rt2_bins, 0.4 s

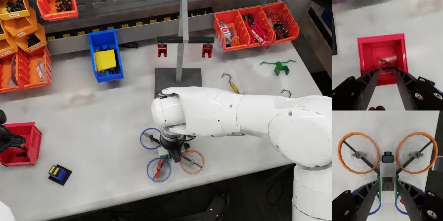R 393 6 40, 0 0 -100, -100 -2 0, 39. L 505 502 76, 19 -8 -98, -26 -97 3, 28. Camera 85 87 916, 46 -10 -88, -22 -98 0

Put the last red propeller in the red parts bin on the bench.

0 128 128 128 128 128 128 255 114 98 155 119 120 105 164
